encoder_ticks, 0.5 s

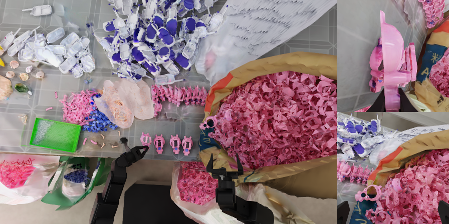R joints -32 38 28 -135 -10 -27 80, 429 -228 339, 96 -1 -28, 8 -96 28, 99. L joints 13 -19 -13 105 82 44 -55, 443 125 78, 48 -70 -54, 27 -47 84, 13. Camera 449 9 1509, 13 1 -99, 5 -100 0
1681,2478,2365,515,1935,1737,2962,99,2200,1837,1902,3245,2982,2552,1417,13

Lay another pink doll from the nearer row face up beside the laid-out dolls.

1681,2478,2365,515,1935,1737,2962,99,2184,1841,1913,3240,2989,2542,1418,7
